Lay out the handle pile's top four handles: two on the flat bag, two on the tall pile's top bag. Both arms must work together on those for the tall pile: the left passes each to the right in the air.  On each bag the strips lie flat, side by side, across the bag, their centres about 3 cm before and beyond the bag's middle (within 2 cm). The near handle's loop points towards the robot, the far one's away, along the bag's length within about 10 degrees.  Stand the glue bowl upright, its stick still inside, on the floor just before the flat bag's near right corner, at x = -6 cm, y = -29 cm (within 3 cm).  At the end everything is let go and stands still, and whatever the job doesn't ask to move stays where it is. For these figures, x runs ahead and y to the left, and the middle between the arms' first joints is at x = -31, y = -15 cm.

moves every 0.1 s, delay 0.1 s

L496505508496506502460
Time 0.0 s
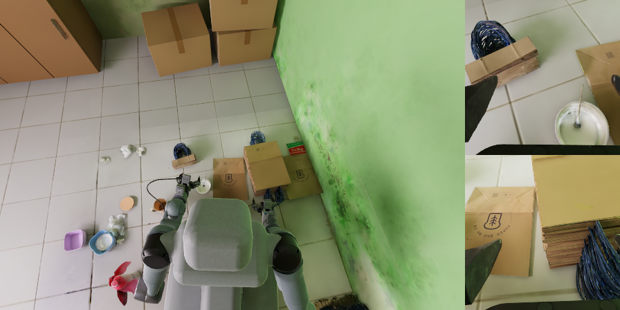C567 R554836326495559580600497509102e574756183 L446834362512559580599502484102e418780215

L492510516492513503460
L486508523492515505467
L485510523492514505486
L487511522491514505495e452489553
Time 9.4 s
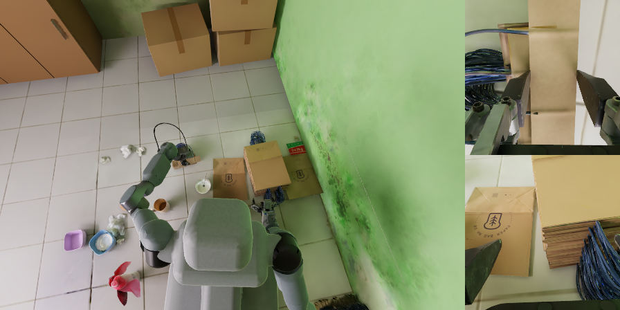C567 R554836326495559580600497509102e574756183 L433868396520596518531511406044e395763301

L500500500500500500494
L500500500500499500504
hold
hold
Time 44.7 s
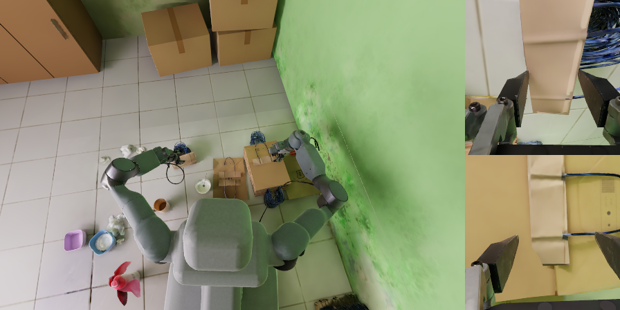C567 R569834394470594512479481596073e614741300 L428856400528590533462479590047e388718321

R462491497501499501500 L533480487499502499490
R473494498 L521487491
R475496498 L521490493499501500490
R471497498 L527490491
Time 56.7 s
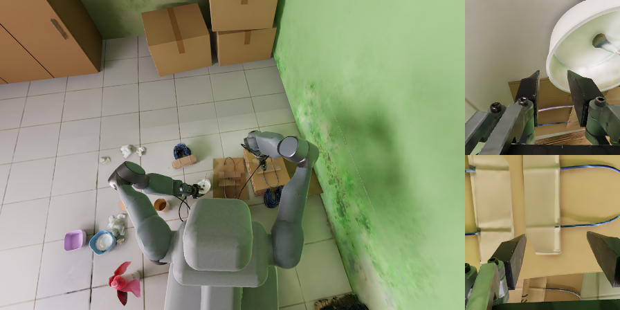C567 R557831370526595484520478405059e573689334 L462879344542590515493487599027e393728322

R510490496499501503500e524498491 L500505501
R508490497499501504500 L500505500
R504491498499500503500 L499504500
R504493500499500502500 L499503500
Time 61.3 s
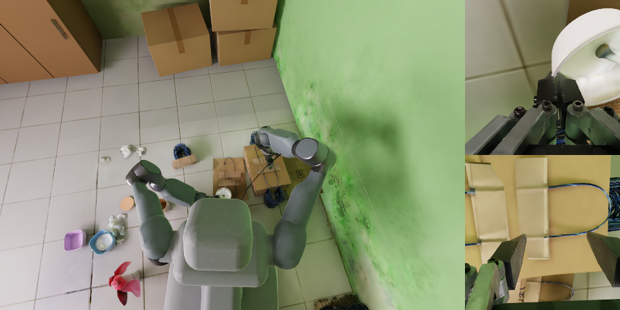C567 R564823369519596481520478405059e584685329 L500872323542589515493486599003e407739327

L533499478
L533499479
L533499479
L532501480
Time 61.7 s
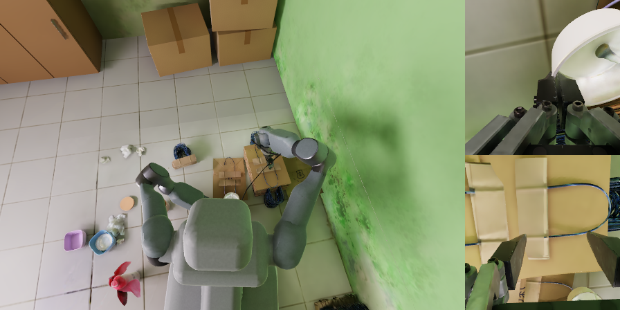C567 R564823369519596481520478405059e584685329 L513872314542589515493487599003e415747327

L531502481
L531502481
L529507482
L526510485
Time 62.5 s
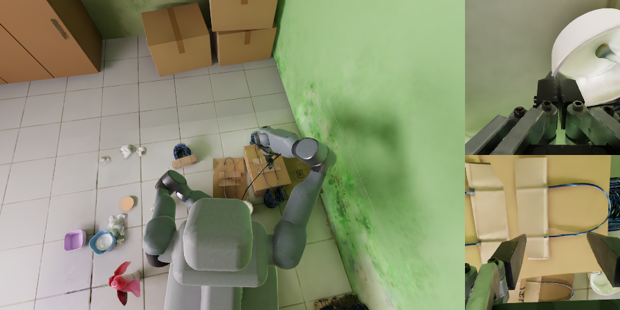C567 R564823369519596481520478405059e584685329 L533876303543589514493487599003e431760323

L505509499
L505509497e501511491
L504508497e499510491
L502508497
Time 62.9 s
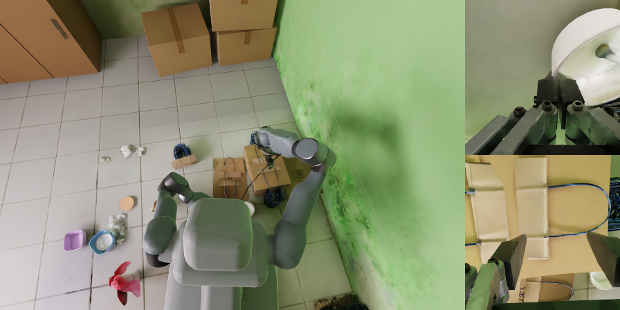C567 R564823369519596481520478405059e584685329 L535879302543589515493487599003e433763321

L502507499
L504506498
L504505498
L502503499
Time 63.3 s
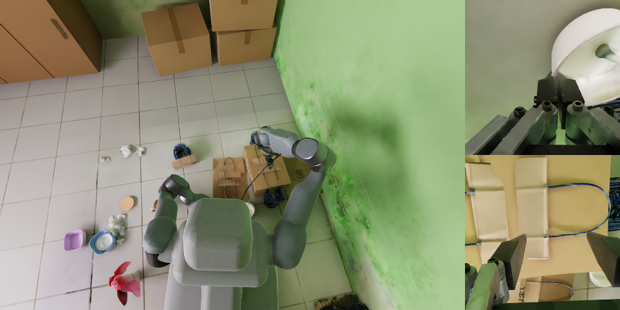C567 R564823369519596481520478405059e584685329 L536882302542589515492487599003e433765320

L500502499e498504496
Le497504496
L499501498
L499501498
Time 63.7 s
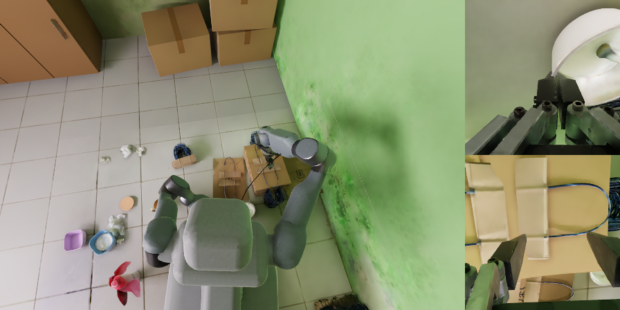C567 R564823369519596481520478405059e584685329 L536882302543589515492487599003e433766319

L498502499
L499501499
hold
L499501499500500500522
L499501499500500500522
L500500501500500500516
hold
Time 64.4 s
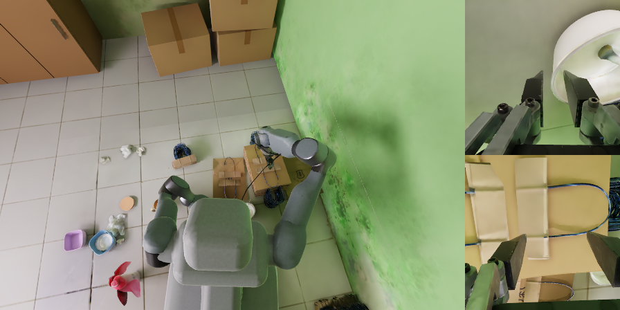C567 R564823369519596481520478405059e584685329 L536882301543589515493487599023e433766319

hold
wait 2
L497492500
L494485498
L492477497
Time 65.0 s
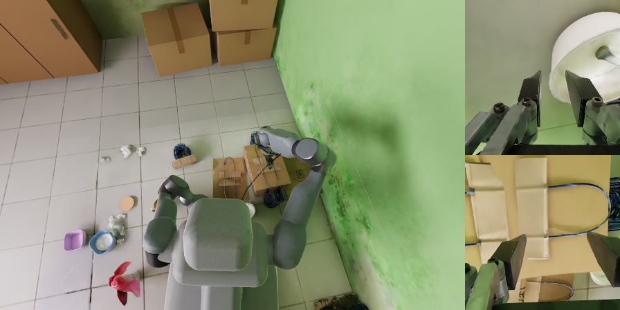C567 R564823369519596481520478405059e584685329 L534880301542589515493487599023e431764320

L493472497
L494466501
L495461503
L498464505
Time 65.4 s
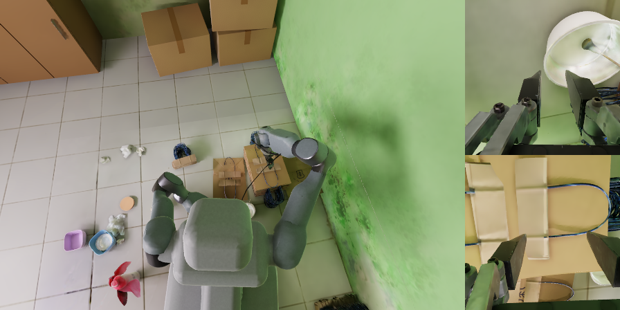C567 R564823369519596481520478405059e584685329 L530868302542590515493487599023e426759323

L500469504e500477516
L500483502e504483513
L501493501
L499500498
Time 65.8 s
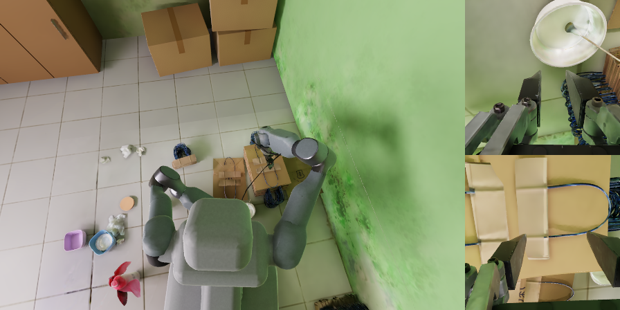C567 R564823369519596481520478405059e584685329 L530860303542589515492487599023e424753326

hold
hold
hold
hold
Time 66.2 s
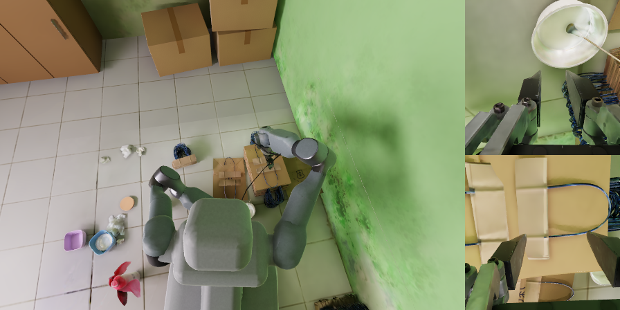C567 R564823369519596481520478405059e584685329 L530860303542589515492487599023e424753326

hold
hold
hold
hold
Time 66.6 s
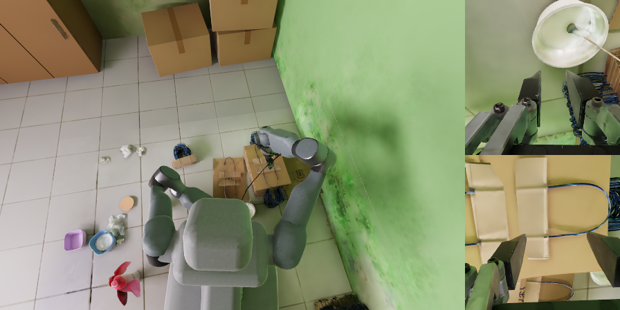C567 R564823369519596481520478405059e584685329 L530860303542589515492487599023e424753327

hold
hold
hold
hold
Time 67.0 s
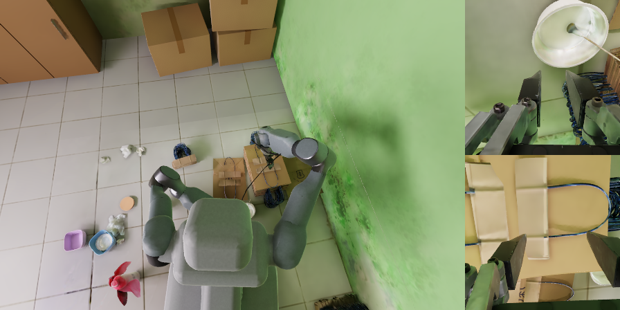C567 R564823369519596481520478405059e584685329 L530860303542589515492487599023e424753327

done
